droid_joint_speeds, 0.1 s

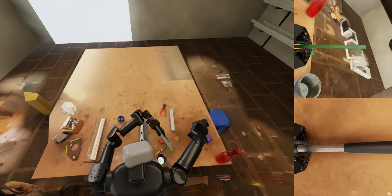R joints 78 -136 -3 -48 59 -37 -42, 379 -579 24, -1 17 -99, 1 99 17, 14. L joints -68 0 -64 -64 29 -21 -91, 301 -212 331, -72 -55 -41, -36 81 -46, 5. Camera -49 -51 1307, 63 -3 -78, -6 -100 -1

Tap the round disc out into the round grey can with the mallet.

[-0.09, 0.04, 0.03, -0.05, 0.03, -0.03, -0.05, 1.00, 0.17, 0.12, -0.05, -0.16, 0.61, 0.50, 0.19, 1.00]
